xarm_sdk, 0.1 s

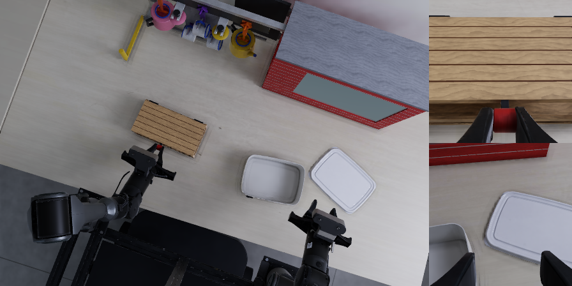R 234 -320 178, 77 -6 -64, -8 -100 -1, 48. L 239 168 71, 81 -4 -59, -5 -100 0, 18. Camera 180 -35 1232, 12 4 -99, 34 -94 0
right.set_servo_cartesian([234.2, -319.5, 177.9, -179.5, -50.2, -5.1])
right.set_gripper_position(407)
left.set_servo_cartesian([239.3, 167.7, 71.1, 180.0, -54.1, -2.9])
left.set_gripper_position(153)

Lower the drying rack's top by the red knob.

right.set_servo_cartesian([234.4, -319.5, 178.1, -179.5, -50.1, -5.0])
right.set_gripper_position(399)
left.set_servo_cartesian([240.9, 169.2, 65.8, 179.7, -54.4, -2.1])
left.set_gripper_position(101)
